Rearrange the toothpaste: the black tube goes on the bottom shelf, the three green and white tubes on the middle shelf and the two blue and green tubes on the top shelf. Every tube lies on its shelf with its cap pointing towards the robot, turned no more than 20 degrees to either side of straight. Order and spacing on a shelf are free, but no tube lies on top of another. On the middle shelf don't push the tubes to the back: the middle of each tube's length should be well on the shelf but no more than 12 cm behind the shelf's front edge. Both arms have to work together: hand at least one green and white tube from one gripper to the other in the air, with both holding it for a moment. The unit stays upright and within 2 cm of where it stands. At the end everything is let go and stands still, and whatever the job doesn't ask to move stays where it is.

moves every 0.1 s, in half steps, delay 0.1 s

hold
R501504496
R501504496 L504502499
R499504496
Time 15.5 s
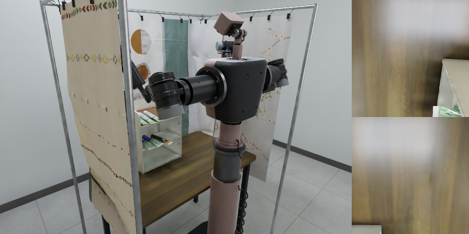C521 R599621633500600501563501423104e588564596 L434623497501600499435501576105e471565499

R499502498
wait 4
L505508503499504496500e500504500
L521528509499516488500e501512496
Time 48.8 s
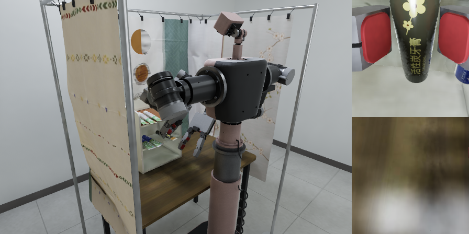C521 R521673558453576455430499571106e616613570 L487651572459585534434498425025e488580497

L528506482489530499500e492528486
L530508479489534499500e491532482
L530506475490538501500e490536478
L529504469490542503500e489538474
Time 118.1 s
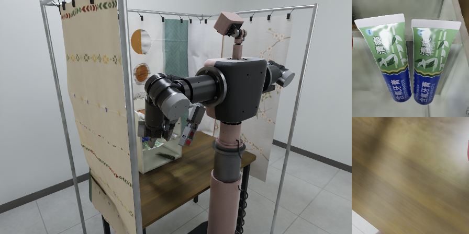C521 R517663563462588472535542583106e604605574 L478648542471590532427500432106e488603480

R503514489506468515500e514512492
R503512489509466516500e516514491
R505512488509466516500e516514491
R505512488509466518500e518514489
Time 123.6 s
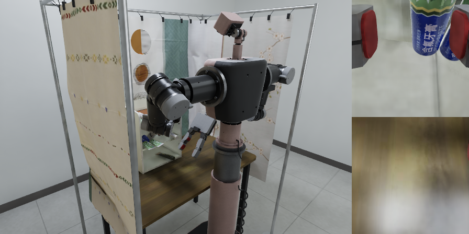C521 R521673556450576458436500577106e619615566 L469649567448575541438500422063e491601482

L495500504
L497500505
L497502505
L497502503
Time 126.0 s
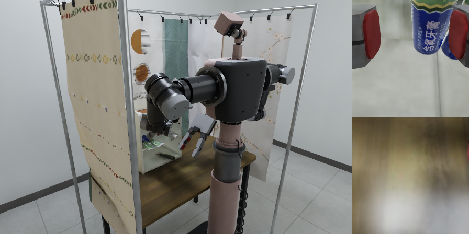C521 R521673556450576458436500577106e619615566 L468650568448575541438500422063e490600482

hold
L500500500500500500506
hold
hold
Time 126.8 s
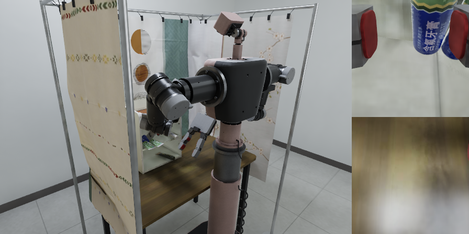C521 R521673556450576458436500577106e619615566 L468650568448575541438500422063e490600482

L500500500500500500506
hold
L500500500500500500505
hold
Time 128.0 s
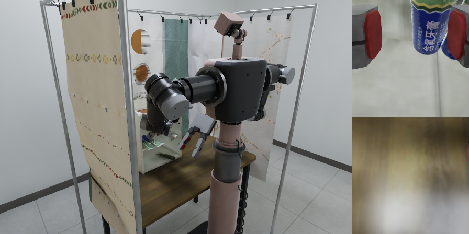C521 R521673556450576458436500577106e619615566 L468650568448575541438500422063e490600482

hold
hold
hold
hold
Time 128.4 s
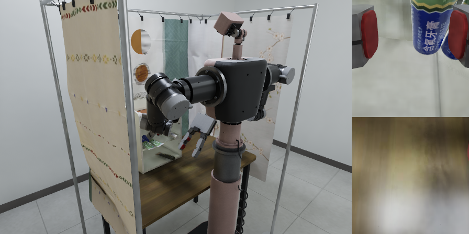C521 R521673556450576458436500577106e619615566 L468650568448575541438500422064e490600482

hold
hold
L500500500500500500506
hold
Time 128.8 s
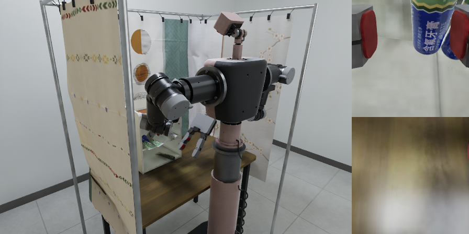C521 R521673556450576458436500577106e619615566 L468650568448575541438500422063e490600482

L500500500500500500505
hold
hold
hold
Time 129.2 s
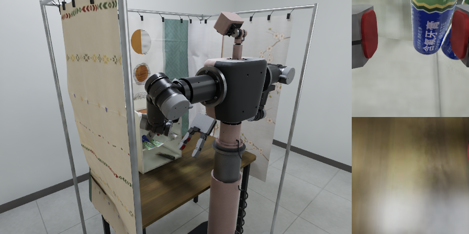C521 R521673556450576458436500577106e619615566 L468650568448575541438500422065e490600482

hold
L500500500500500500505
hold
L500500500500500500507
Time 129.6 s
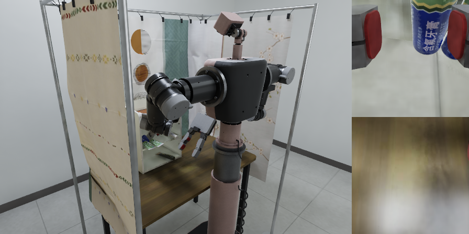C521 R521673556450576458436500577106e619615566 L468650568448575541438500422063e490600482

hold
hold
hold
hold
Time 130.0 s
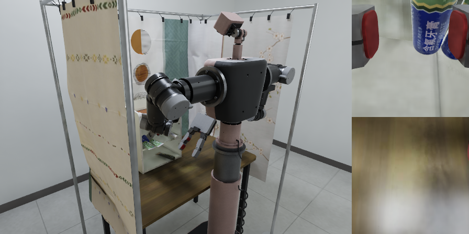C521 R521673556450576458436500577106e619615566 L468650568448575541438500422064e490600482

hold
hold
L500500500500500500505
hold
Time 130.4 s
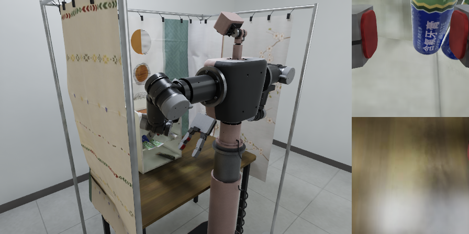C521 R521673556450576458436500577106e619615566 L468650568448575541438500422062e490600482

L500500500500500500506
hold
hold
hold
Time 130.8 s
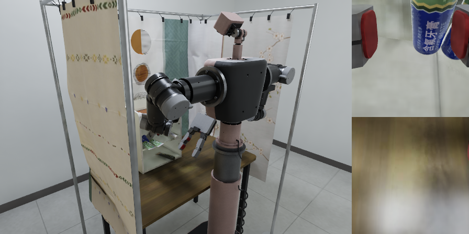C521 R521673556450576458436500577106e619615566 L468650568448575541438500422065e490600482

hold
hold
hold
L500500500500500500507
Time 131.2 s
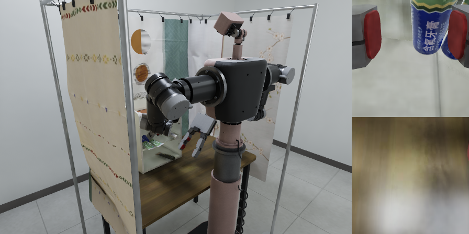C521 R521673556450576458436500577106e619615566 L468650568448575541438500422063e490600482

hold
L500500500500500500505
L497508503
L493516504
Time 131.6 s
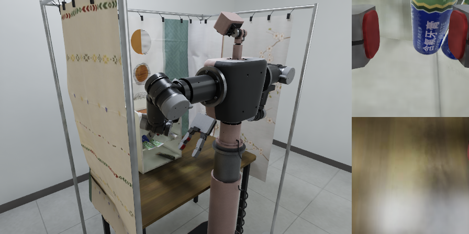C521 R521673556450576458436500577106e619615566 L468650569448575541437500422065e490600482

L492516502
L494514502
L502508506
L506506509
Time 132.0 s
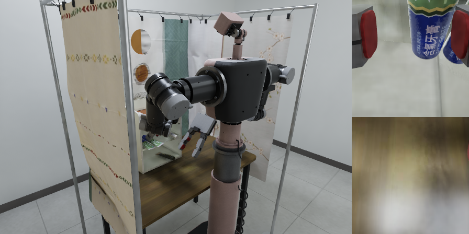C521 R521673556450576458436500577106e619615566 L466652570448575541437499422064e490601482

L509504510
L511504511
L512502513
L509500512500500500505
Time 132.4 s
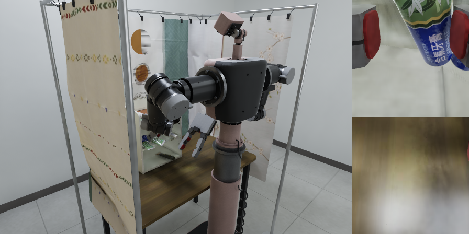C521 R521673556450576458436500577106e619615566 L468654571448575541437499422064e491600482

L506500509
L506500509500500500507
L506500509
L506500509e494490508
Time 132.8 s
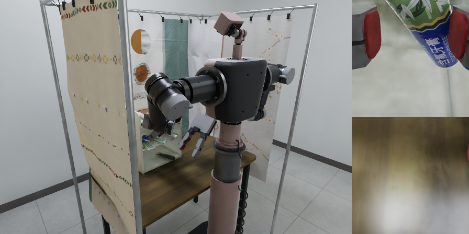C521 R521673556450576458436500577106e619615566 L470654573448575541437499422064e493599484

L506500507e492490508
L506498509
L504498505500500500507
L499498498
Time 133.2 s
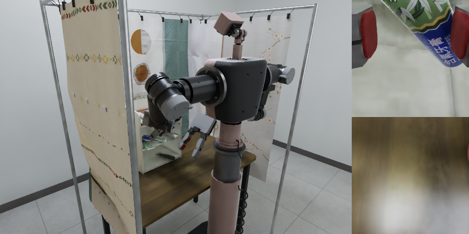C521 R521673556450576458436500577106e619615566 L471654575448575541438499422063e493597485

L498498494
L496498495
L496500495
L499500496
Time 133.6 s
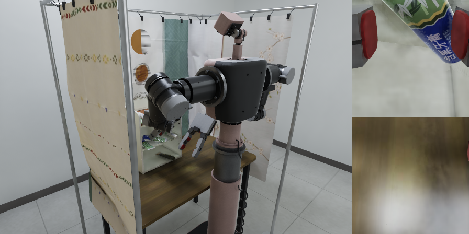C521 R521673556450576458436500577106e619615566 L471653575448575541438500422066e493597485

L499498496e486498502
L499498498500500500505e484496502
L496496499
L497498497500500500506
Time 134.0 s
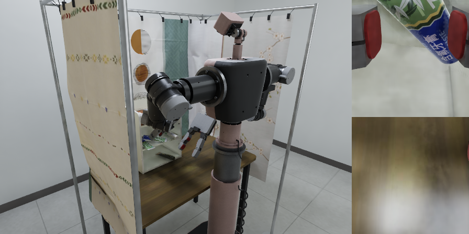C521 R521673556450576458436500577106e619615566 L471653574448575541438500422063e491597486

L498500494
L499498496
L499498496
L499498496
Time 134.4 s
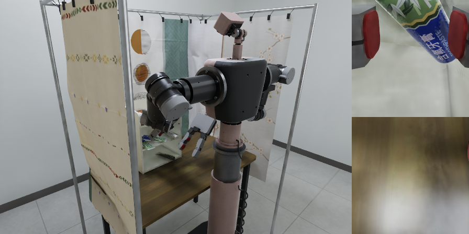C521 R521673556450576458436500577106e619615566 L470653573448575541438500422064e490597485

L496498495
L499498496
L499500498500500500505
hold
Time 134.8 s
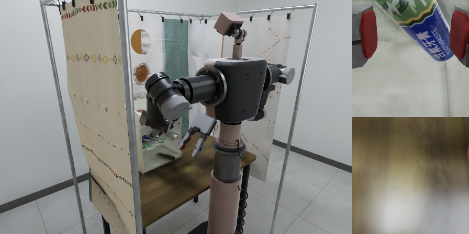C521 R521673556450576458436500577106e619615566 L470652572448575541438500422063e490597485

L500500500500500500505e490498501
Le490498501
hold
hold
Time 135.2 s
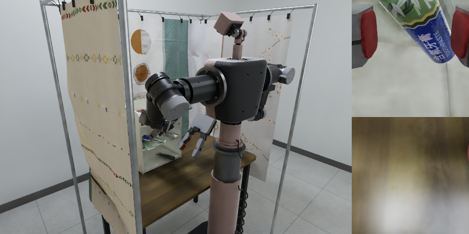C521 R521673556450576458436500577106e619615566 L470652572449575541438500422065e489597485

hold
hold
hold
L500500500500500500507
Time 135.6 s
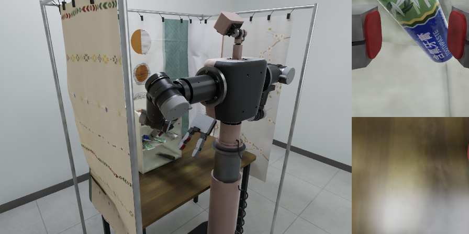C521 R521673556450576458436500577106e619615566 L470652572448575541438500422063e489597485

hold
hold
hold
hold
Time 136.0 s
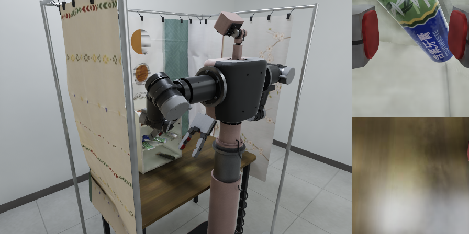C521 R521673556450576458436500577106e619615566 L470652572448575541437500422064e489597485

hold
hold
L500500500500500500506
hold
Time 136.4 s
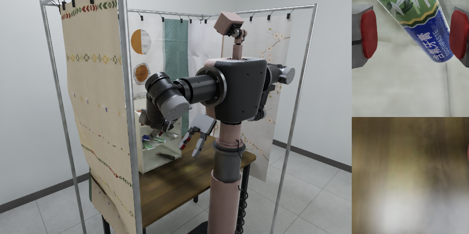C521 R521673556450576458436500577106e619615566 L470652572448575541438500422063e489597485

L499500498500500500505
hold
hold
hold
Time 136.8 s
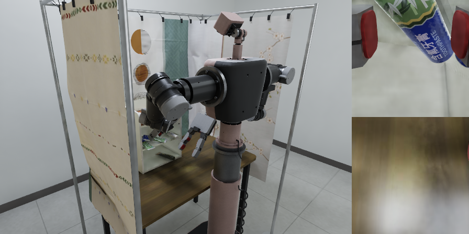C521 R521673556450576458436500577106e619615566 L470652572448575541438500422065e489597485

hold
hold
hold
L500500500500500500507
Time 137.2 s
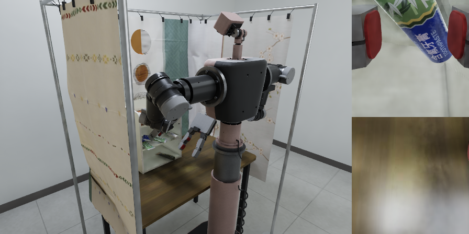C521 R521673556450576458436500577106e619615566 L470652572448575541438500422063e489597485

hold
hold
hold
hold
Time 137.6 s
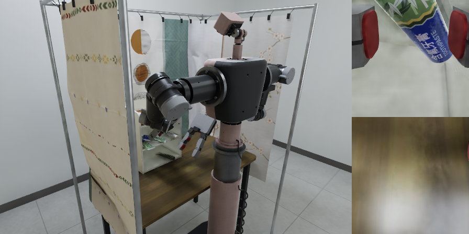C521 R521673556450576458436500577106e619615566 L470652572448575541438500422065e489597485

hold
hold
L500500500500500500505
hold
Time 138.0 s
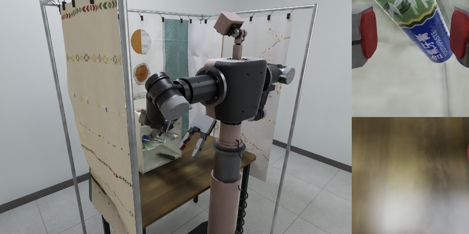C521 R521673556450576458436500577106e619615566 L470652572448575541438500422063e489597485

L500500500500500500506
hold
hold
hold
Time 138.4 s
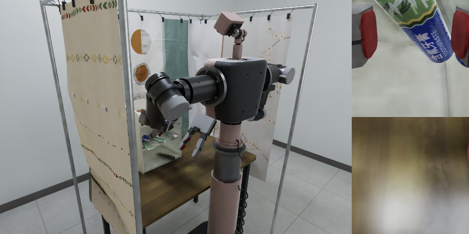C521 R521673556450576458436500577106e619615566 L470652572448575541438500422065e489597485

hold
hold
hold
L500500500500500500506
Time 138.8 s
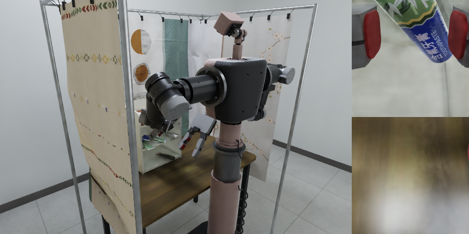C521 R521673556450576458436500577106e619615566 L470652572448575541438500422063e489597485

hold
L500500500500500500505
hold
hold
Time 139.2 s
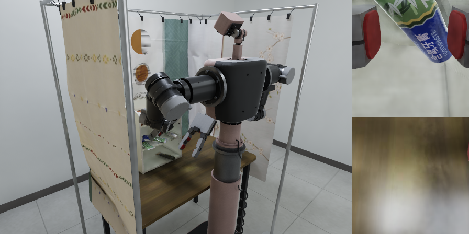C521 R521673556450576458436500577106e619615566 L470652572448575541438500422063e489597485

hold
hold
hold
hold
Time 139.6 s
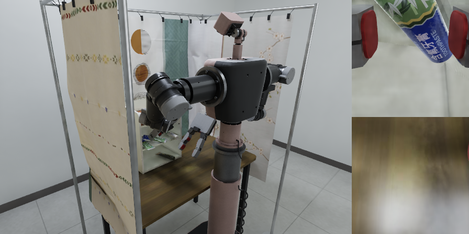C521 R521673556450576458436500577106e619615566 L470652572448575541438500422062e489597485

L500500500500500500507
hold
L500500500500500500505
hold
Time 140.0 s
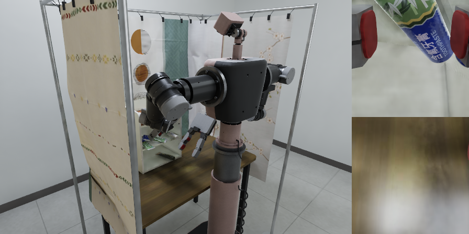C521 R521673556450576458436500577106e619615566 L470652572448575541438500422064e489597485

hold
hold
hold
L500500500500500500505
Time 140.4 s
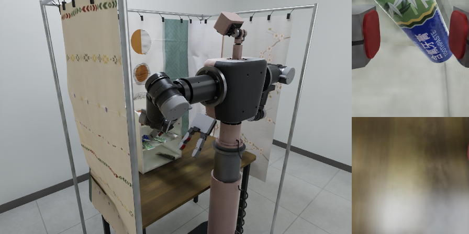C521 R521673556450576458436500577106e619615566 L470652572448575541438500422064e489597485

hold
L501500502500500500507
hold
hold
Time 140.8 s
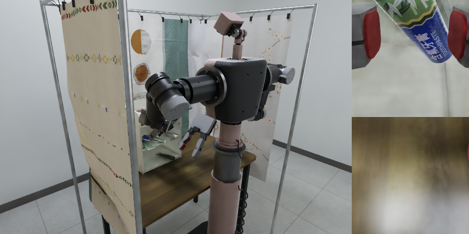C521 R521673556450576458436500577106e619615566 L470653572448575541438500422064e489597485

hold
L504506501499486498500
L509512502499472496500
L514512505497476497500
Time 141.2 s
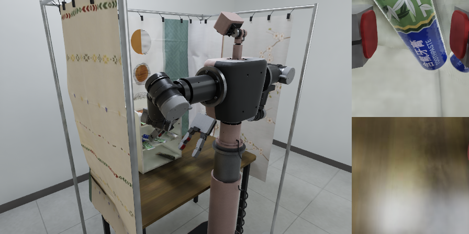C521 R521673556450576458436500577106e619615566 L470654571446576537444500417063e492595487

L513512503497482497506
L506512500499490498500
L502512501
L500508500e491492506
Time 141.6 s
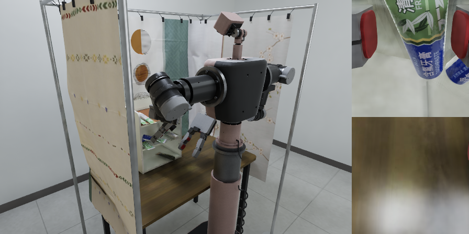C521 R521673556450576458436500577106e619615566 L472656572443577530453500412065e500590491

L502504499e488490508
L498502501
L500504500
L500504500
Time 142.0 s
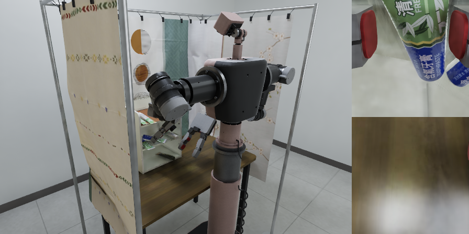C521 R521673556450576458436500577106e619615566 L472657573443577530453500412064e498589492

L499502496
L498502492
L495502491
L496502493e484498502
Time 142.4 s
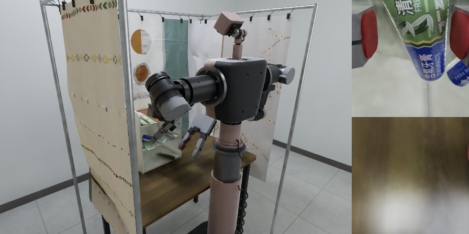C521 R521673556450576458436500577106e619615566 L472656572443576531453501412064e497589492

L496502493e485496504
L495500497
L497500497500498500493
L498500494499498498493
